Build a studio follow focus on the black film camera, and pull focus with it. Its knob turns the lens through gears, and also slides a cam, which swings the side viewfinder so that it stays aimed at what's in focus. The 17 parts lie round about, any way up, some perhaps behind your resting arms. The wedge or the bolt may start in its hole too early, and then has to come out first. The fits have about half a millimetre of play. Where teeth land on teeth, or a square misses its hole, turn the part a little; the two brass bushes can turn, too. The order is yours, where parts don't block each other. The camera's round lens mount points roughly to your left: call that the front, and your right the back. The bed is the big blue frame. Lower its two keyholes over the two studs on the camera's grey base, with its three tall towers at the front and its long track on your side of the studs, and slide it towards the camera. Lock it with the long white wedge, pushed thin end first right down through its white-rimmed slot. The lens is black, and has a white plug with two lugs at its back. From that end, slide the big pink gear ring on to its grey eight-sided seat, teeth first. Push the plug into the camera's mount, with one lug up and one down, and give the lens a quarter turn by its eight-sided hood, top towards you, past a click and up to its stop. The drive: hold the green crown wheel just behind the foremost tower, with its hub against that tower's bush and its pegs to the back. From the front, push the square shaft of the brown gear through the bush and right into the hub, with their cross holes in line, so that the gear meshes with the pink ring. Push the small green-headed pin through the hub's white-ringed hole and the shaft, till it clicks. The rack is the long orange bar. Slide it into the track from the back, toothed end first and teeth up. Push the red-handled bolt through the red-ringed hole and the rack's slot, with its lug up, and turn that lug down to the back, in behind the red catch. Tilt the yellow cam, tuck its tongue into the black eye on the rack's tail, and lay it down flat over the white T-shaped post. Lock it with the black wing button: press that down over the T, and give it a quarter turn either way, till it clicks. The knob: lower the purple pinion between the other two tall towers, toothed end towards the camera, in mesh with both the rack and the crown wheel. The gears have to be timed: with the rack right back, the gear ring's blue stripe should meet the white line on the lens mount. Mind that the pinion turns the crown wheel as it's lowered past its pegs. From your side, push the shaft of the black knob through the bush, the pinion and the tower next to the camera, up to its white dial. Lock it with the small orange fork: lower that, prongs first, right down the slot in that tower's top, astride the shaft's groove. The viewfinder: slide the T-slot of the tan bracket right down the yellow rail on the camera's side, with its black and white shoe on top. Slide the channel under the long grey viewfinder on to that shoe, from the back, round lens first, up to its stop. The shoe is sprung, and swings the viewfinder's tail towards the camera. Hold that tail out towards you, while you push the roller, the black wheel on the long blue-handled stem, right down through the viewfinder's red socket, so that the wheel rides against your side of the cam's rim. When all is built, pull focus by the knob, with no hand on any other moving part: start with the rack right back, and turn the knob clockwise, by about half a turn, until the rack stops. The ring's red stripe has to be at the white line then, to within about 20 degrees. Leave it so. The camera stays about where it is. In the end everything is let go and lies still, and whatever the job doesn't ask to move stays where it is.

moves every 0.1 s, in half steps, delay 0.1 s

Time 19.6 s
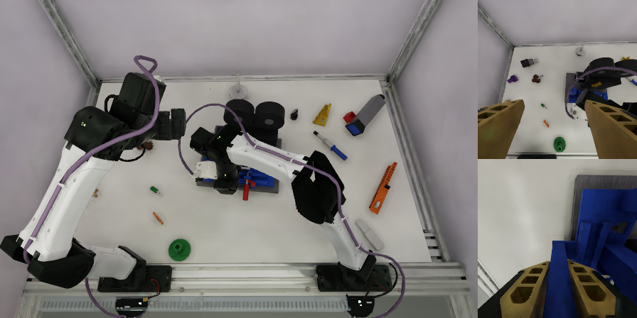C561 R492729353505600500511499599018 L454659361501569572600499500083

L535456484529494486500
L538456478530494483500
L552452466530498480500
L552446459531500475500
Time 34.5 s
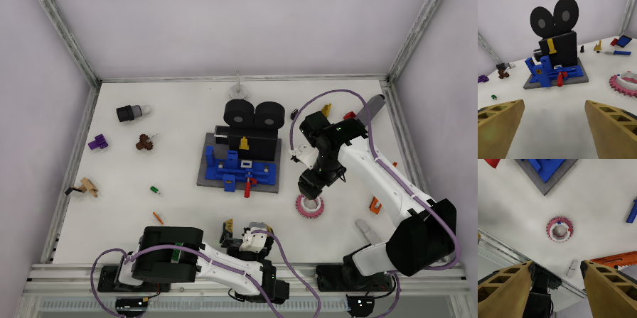C561 R556709341504600496575499567062 L501723324500520598598519496083

R517512405490504525500
R508520409492500524500
R506534406492498524500
R515548395492500524500
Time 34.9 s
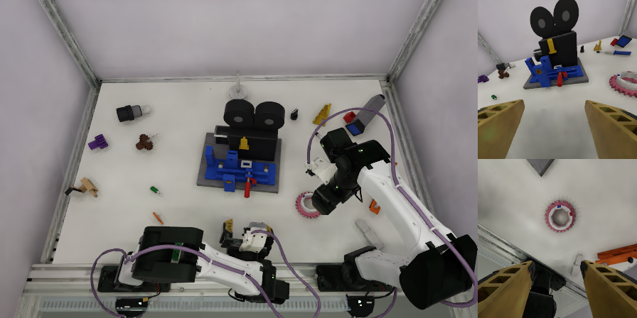C561 R563713332500600499578501563062 L501723324500520598598519496083

R504534411494498523500
R511534436498492518500
R523542454499486513500
R526546459499484510500
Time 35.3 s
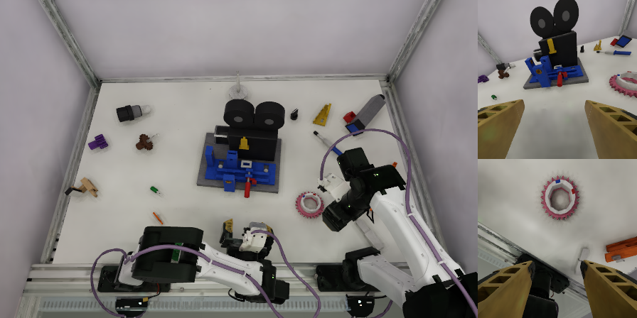C561 R570719325498600502580500560062 L501723324500520598598519496083

R534538468499484506500
R542530480498486501500
R553530487496490498500
R529526481494486502500
